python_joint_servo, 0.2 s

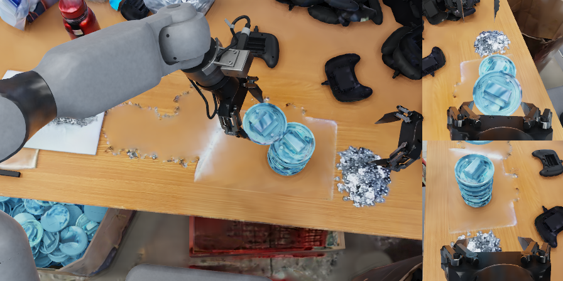R joints 78 25 -124 86 51 -4 -67, 471 -338 126, 9 46 -88, 99 -14 3, 87. L joints 115 77 -75 -82 -84 12 53, 481 -86 163, -12 -48 -87, -97 24 0, 83. Camera 113 -35 1142, 31 3 -95, 11 -99 0
right.servo_j([1.357, 0.434, -2.168, 1.496, 0.887, -0.068, -1.166])
right.gripper.move(0.087)
left.servo_j([2.014, 1.337, -1.312, -1.423, -1.458, 0.202, 0.929])
left.gripper.move(0.083)

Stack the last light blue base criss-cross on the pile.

right.gripper.move(0.088)
left.servo_j([2.042, 1.349, -1.343, -1.385, -1.416, 0.193, 0.967])
left.gripper.move(0.076)
